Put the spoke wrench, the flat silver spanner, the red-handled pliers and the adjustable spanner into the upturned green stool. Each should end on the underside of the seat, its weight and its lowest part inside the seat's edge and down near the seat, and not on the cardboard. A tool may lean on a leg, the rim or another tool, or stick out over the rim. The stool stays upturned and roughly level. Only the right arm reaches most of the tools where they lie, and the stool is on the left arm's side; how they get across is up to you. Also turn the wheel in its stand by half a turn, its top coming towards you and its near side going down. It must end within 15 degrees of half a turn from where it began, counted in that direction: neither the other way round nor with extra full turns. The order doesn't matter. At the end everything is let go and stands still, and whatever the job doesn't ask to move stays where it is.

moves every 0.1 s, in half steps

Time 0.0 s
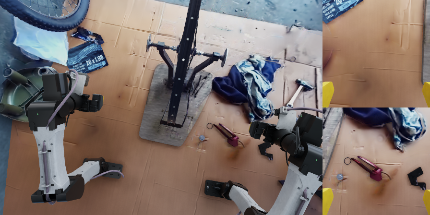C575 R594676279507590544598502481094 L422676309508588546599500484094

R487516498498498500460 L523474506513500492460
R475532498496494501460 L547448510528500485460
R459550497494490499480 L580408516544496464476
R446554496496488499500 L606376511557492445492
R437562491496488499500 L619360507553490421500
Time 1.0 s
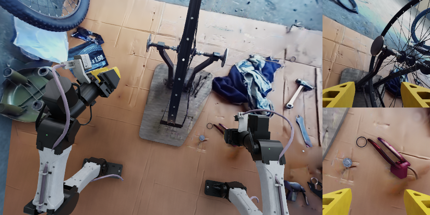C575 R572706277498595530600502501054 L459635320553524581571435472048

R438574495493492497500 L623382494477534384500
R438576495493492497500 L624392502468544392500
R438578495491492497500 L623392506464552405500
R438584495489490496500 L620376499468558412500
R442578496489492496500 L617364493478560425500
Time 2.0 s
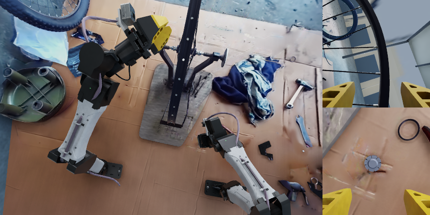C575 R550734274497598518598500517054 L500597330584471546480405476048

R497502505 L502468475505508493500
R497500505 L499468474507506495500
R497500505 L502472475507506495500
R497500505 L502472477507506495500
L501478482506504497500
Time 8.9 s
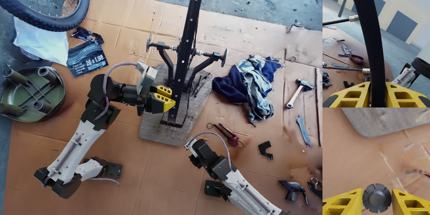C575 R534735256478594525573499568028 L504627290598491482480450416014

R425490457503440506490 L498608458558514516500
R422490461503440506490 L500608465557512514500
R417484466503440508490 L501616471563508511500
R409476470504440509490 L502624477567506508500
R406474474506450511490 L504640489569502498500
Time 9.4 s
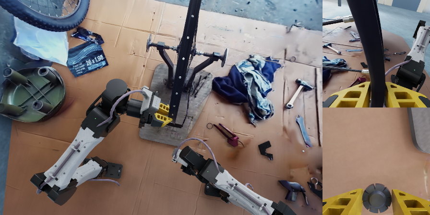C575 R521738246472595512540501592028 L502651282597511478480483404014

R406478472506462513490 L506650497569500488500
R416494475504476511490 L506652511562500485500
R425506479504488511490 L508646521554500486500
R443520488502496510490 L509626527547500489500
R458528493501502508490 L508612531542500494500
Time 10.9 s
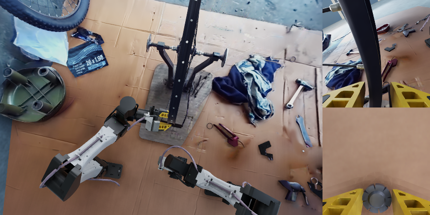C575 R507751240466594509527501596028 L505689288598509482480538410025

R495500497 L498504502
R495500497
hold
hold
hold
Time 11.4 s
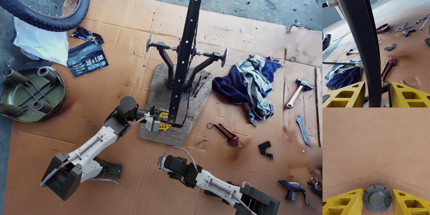C575 R506751240465593509527501596028 L505689288598509482480538410025

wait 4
R500498500500500500519 L500494498
R500498500500500500519 L501490496
R502464502500500500520 L501490496
R504430501500500500506 L501490496
R527396524503510504507 L480490502502492498508
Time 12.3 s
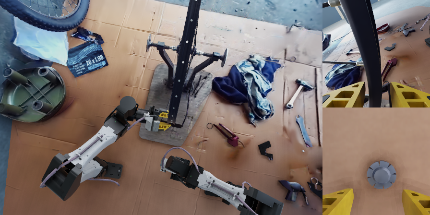C575 R512748237473596505528503596051 L504690288598509482480538410027

R538370552508520511500 L459490507502486498507
R580402571507530507534 L433492510502474498512
R606440578507534503533 L420492508502468500509
R625468575504534497515 L427504479498466502511
R638482566499530494500 L437512455498468502507
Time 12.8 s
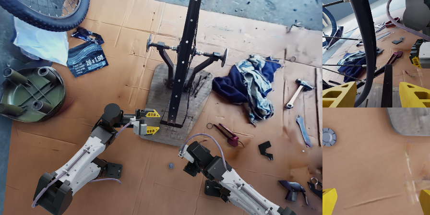C575 R533735251478597514555500584086 L491691286600510497494538408046

R645492557495526493500 L457528431493474505500
R643496551495524493500 L474540421488480510500
R644492543495520493500 L496556420481486518505
R645490539495520493500 L504564424478490524505
R648484534495520495500 L515574434476492535500
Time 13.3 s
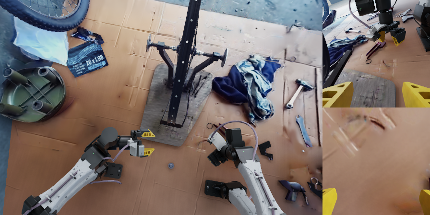C575 R566736259489599509578503562086 L486701265597522499493526404051

R650478534499520496500 L520580442474492545500
R655478527499520494500 L528586450478492559500
R658480522497520492500 L533578457484494566500
R664482521496522491500 L543570468494496570500
R670482518494524491500 L548564471502498569500
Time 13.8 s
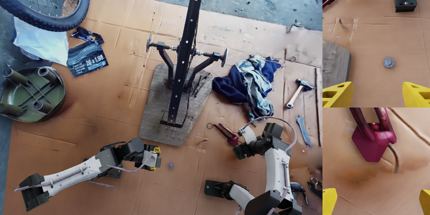C575 R599736263494600505592504539086 L490723249574566485480501402051

R669484514492526491500 L546560475509500561500
R669484512490528492500 L545552478514502552500
R642484509492522491500 L540538483515502540500
R619486507495518493500 L536530485515502528500
R572484505497508494500 L528508497512500512500
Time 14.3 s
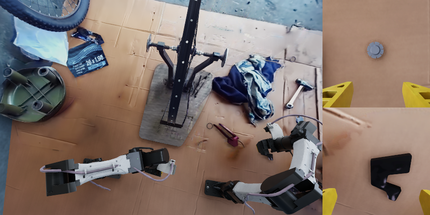C575 R627736265497600499598503519086 L495736243544588485475496403051

R541486505 L521494502509498504500
R519486503 L517484505506496499500
R515486505 L519484503506498497500
R515486505 L516486499
R513490504 L514486499
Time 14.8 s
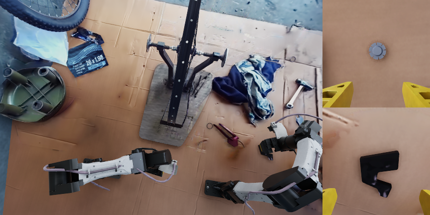C575 R630734265499600499598501519086 L496735244543589487475498403051

R508496501 L512488500
R502498500 L506494501
hold
hold
hold
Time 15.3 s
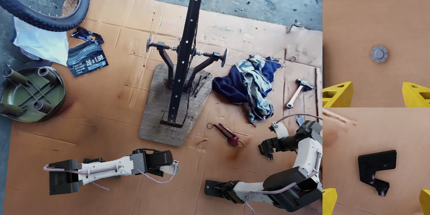C575 R630734265499600499598501520086 L497734244544589489476500403051

R498528502502502500500 L515522493
R494554501 L530546486
R487584494 L538572485498500500500
R472604483494504509500 L532584486
R475592484494504509500 L515578491
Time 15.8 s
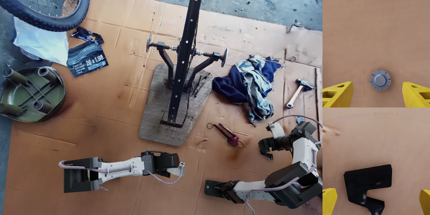C575 R632745267502600501598498520086 L506744241546588488475500403051

R477572488496504509500 L499568494497500507500
R480542489497504507500 L489544498499500506500
R480526489497504507500 L483528497499500506500
R478518490497504507500 L481518497
R480516489497504505500 L481516497
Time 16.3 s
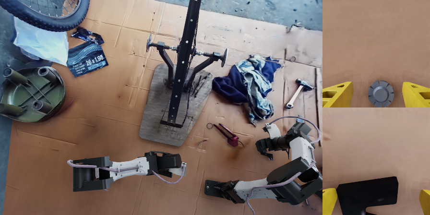C575 R632750267501600501598499520086 L508749241545589488475499403051

R480516489497504505500 L481516497
R480516489497504505500 L484516499
R484512491497504505500 L486512499
R491508496 L492508499
R494504499 L496504499
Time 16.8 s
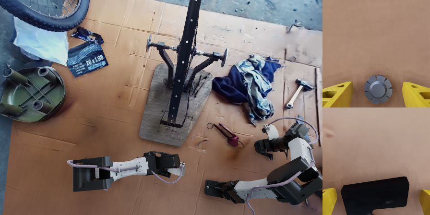C575 R630751265499600499598501517086 L506751241543589488475499403051

R496504499
R496504499
R496504499
R496504499
R496504499
R496504499
R496504499
R496504499
R496504499
R496504499500498502460 L500500500500500500460
R496504499500498502460 L500500500500500500460
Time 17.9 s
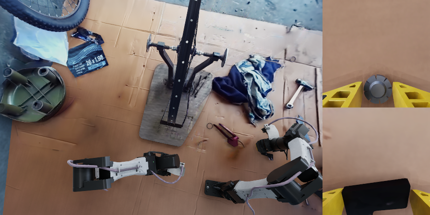C575 R631752266500600500599500517064 L506751241543589488475499403029

R493504497498498502460 L500500500500500500470
R493504497498498502460 L500500500500500500472
R493478497498498502460 L500466502500500500472
R493452497498498502460 L498432502500498500472
R484418499502494500490 L481388518499484496490
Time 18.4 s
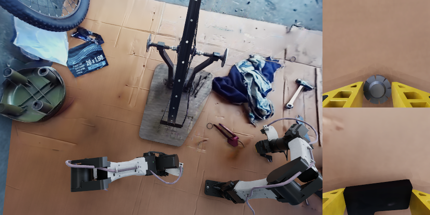C575 R627751263494600495598506517062 L501749240536592487476496403028

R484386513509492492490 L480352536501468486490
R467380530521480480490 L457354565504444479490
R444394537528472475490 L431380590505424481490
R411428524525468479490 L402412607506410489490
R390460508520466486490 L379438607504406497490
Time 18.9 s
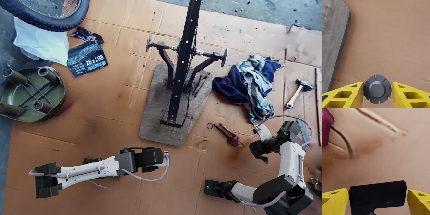C575 R611737264500600501594500534044 L486726251543590504513498401028

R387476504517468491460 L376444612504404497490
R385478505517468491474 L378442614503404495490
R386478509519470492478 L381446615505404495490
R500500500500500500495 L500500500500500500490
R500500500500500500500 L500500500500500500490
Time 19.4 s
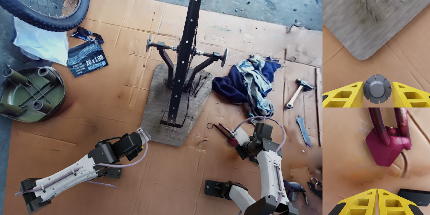C575 R592738261499600503587499550000 L469720265536590523555499417028

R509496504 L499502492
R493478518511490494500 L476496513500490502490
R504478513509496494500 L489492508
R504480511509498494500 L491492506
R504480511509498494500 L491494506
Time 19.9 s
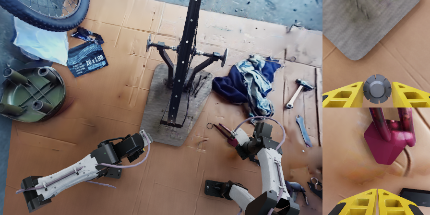C575 R592739261499600501586500551000 L469721265535591521554498416028

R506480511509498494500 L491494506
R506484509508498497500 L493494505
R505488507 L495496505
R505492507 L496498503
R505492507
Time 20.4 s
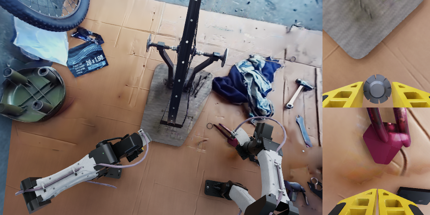C575 R592737261501600504586498551000 L467720265535591522556499417028

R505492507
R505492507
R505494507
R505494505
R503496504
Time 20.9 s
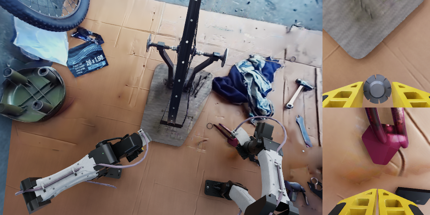C575 R592737262501600505585497552000 L467720265535591523556499417028

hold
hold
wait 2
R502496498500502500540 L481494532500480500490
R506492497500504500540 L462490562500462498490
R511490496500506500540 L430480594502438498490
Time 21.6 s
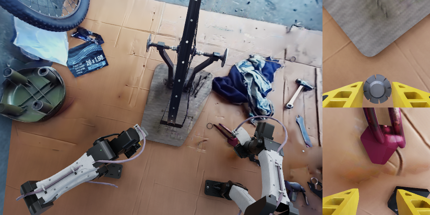C575 R593736262501600505586496552043 L462721271531591527567499426028

R517490495500508500540 L406472609502424498490
R521492492498510500538 L387464606503416495490
R523494490498510500519 L378458599507414495490
R526498489498512500505 L368462589506412497490
R528500489496512501500 L361462584506412497490
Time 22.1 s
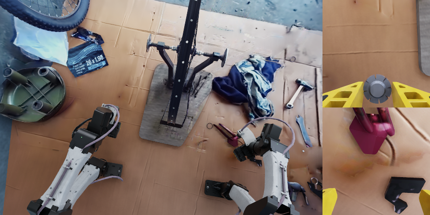C575 R597734261502600505589496545086 L437716291509591541598499480028

R530502488496514501500 L357468583504410499490
R532504488494514501500 L354472581504410499490
R534508486492516503500 L353476584504410499490
R536510485492516503500 L349476588506408501490
R534510488492516503500 L347480589506406501490
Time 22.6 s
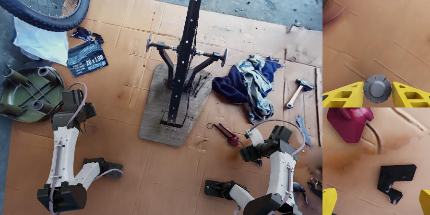C575 R604733259502600504594497534086 L407713307482591537590500543028

R533510490492514503500 L345482587509402503490
R529510491492512503500 L343486585509400504490
R527510491494512503500 L340488584509398504490
R523510492494512503500 L338490582507398505490
R523510494494510503500 L339494578507396505490
